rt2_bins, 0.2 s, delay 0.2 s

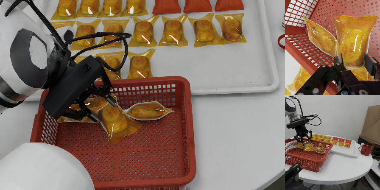R 477 86 73, 11 -43 -90, -66 64 -39, 44. Camera -97 -209 855, 61 21 -76, 19 -97 -12

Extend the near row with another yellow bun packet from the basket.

0 127 128 127 130 129 128 244
